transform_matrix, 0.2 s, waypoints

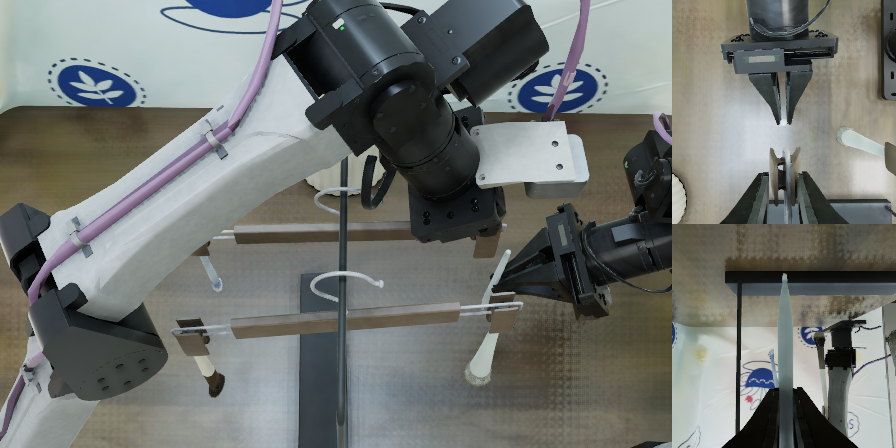R 216 -177 148, -6 84 -53, -100 -7 1, 6. L 214 -130 285, 1 -49 -87, -100 -2 0, 14. Camera -83 -8 808, 48 1 -88, 2 -100 0
right matrix: 0.028 -0.998 -0.062 0.216 -0.531 -0.067 0.844 -0.177 -0.847 0.009 -0.532 0.148; gripper: 0.006
left matrix: 0.021 -1.000 0.014 0.214 -0.871 -0.025 -0.490 -0.130 0.490 -0.002 -0.872 0.285; gripper: 0.014

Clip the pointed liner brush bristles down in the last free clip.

right matrix: 0.029 -0.998 -0.062 0.215 -0.535 -0.067 0.842 -0.174 -0.845 0.009 -0.535 0.147; gripper: 0.000
left matrix: 0.024 -1.000 0.016 0.214 -0.873 -0.029 -0.487 -0.130 0.488 -0.002 -0.873 0.285; gripper: 0.001
